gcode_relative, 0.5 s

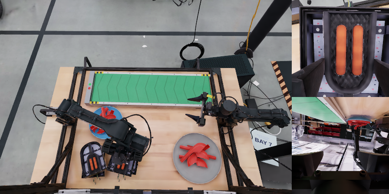R 39 -219 158, 20 97 -10, -98 19 -10, 80. L -220 109 178, -40 9 -91, 23 97 -1, 59. Camera -299 3 1034, 41 1 -91, 1 -100 0

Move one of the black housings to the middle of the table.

T2 G91 G1 X0.0 Y1.3 Z83.4 A-10.1 B6.4 C-0.5 S17.5
